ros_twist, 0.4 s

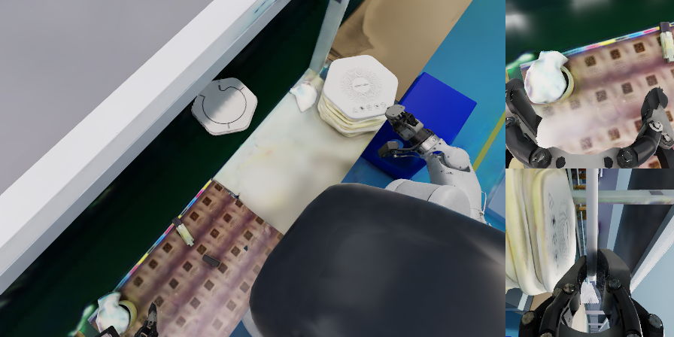R 136 -630 138, 98 -17 -1, 1 0 100, 10. L 350 339 156, 77 -23 -59, -27 -96 2, 120. Camera 198 19 967, 19 -24 -95, -78 -63 0

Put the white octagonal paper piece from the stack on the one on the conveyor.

right_twist: {linear: {x: 0.129, y: 0.109, z: 0.131}, angular: {x: 0.00, y: 0.00, z: 0.00}}
right_gripper: {position: 0.000}
left_twist: {linear: {x: 0.000, y: 0.000, z: 0.000}, angular: {x: 0.00, y: 0.00, z: 0.00}}
left_gripper: {position: 0.120}
